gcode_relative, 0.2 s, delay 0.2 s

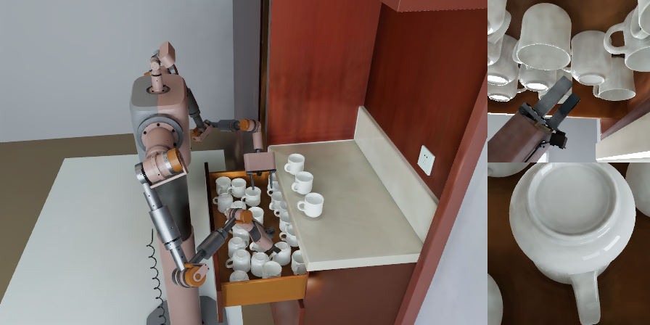R 427 -256 108, 63 14 -77, 20 -98 -1, 78. L 423 19 210, -1 -68 -73, 100 2 -3, 78. Camera 111 -1554 1440, 12 82 -56, 99 -14 0

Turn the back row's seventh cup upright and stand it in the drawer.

T1 G91 G1 X6.4 Y2.5 Z-10.2
